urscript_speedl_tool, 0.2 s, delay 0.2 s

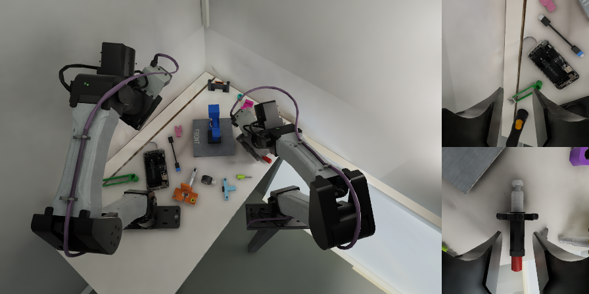R 128 795 415, -25 87 43, 67 -16 72, 38. L -220 593 404, 4 86 51, 79 28 -55, 36. Camera 837, 1 88 47, 100 -1 0

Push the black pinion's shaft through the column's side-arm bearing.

speedl(in_tool([-0.008, -0.003, 0.018, 0.00, 0.00, 0.00]), a=5) # right
rq_move(142) # right
speedl(in_tool([0.000, 0.000, 0.000, 0.00, 0.00, 0.00]), a=5) # left
rq_move(152) # left
